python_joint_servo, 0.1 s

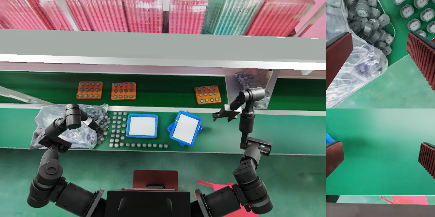R joints -70 61 127 -111 44 143 15, 440 -441 138, -1 0 -100, -2 -100 0, 86. L joints 45 65 -75 -116 -65 129 -37, 362 368 141, 1 -1 -100, -60 -80 0, 65. Camera 47 -41 1286, 38 -1 -93, 2 -100 2
right.servo_j([-1.223, 1.060, 2.209, -1.932, 0.768, 2.493, 0.266])
right.gripper.move(0.086)
left.servo_j([0.786, 1.128, -1.309, -2.019, -1.128, 2.252, -0.645])
left.gripper.move(0.065)

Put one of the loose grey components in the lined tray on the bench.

left.servo_j([0.770, 1.182, -1.182, -2.013, -1.089, 2.195, -0.466])
left.gripper.move(0.053)
